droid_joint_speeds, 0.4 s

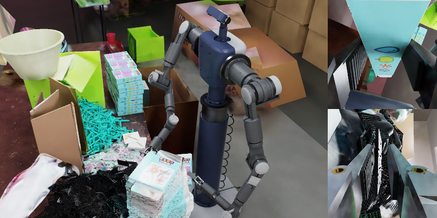R joints -55 107 6 -50 -76 30 25, 544 239 97, 72 70 -7, 5 4 100, 15. L joints -80 -77 104 -38 -130 87 41, 245 216 -101, 36 -93 8, 34 21 92, 35. Camera 869 1473 1329, -28 -78 -56, -94 34 0

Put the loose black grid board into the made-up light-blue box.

[-0.01, -0.01, 0.00, -0.02, 0.00, 0.02, -0.02, 0.80, 0.00, 0.00, 0.00, 0.00, 0.00, 0.00, 0.00, 0.57]
